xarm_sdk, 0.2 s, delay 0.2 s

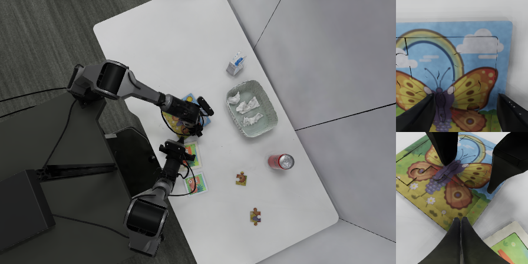R 253 -21 16, 53 60 -60, 75 -66 0, 0. L 314 28 22, -1 1 -100, 17 -98 -1, 60. Camera 275 -124 1032, 5 10 -99, 91 -40 1
right.set_servo_cartesian([253.3, -21.0, 15.9, 179.7, -53.1, 49.2])
right.set_gripper_position(0)
left.set_servo_cartesian([314.1, 27.5, 21.5, -179.5, 0.5, 10.0])
left.set_gripper_position(516)

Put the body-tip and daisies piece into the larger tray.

right.set_servo_cartesian([262.1, -13.4, 45.0, 179.8, -57.7, 48.6])
left.set_servo_cartesian([303.9, 38.4, 39.7, -185.1, -4.9, 3.9])
left.set_gripper_position(157)
